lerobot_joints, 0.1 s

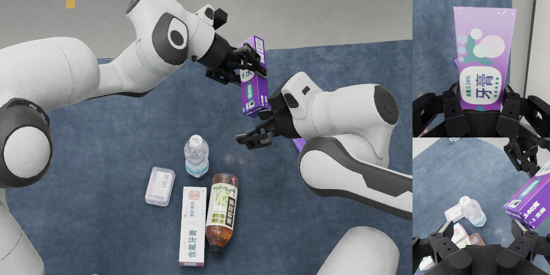R joints 51 -55 -65 -170 -22 157 -75, 389 -156 245, 34 59 -73, 70 -68 -23, 85. L joints 24 36 -60 -109 -27 137 -40, 522 -180 240, -21 -73 -65, -13 -63 76, 51. Camera -117 4 1195, 46 -5 -89, -12 -99 0
{"right_j1.pos": 51.3, "right_j2.pos": -55.4, "right_j3.pos": -65.2, "right_j4.pos": -169.6, "right_j5.pos": -22.2, "right_j6.pos": 157.0, "right_j7.pos": -75.2, "right_grip.pos": 100, "left_j1.pos": 24.4, "left_j2.pos": 36.4, "left_j3.pos": -59.7, "left_j4.pos": -108.9, "left_j5.pos": -26.5, "left_j6.pos": 137.3, "left_j7.pos": -39.9, "left_grip.pos": 60}

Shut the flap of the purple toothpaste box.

{"right_j1.pos": 53.3, "right_j2.pos": -55.4, "right_j3.pos": -67.4, "right_j4.pos": -168.3, "right_j5.pos": -24.9, "right_j6.pos": 157.0, "right_j7.pos": -73.6, "right_grip.pos": 100, "left_j1.pos": 24.4, "left_j2.pos": 36.4, "left_j3.pos": -59.7, "left_j4.pos": -108.8, "left_j5.pos": -26.6, "left_j6.pos": 137.3, "left_j7.pos": -39.9, "left_grip.pos": 60}
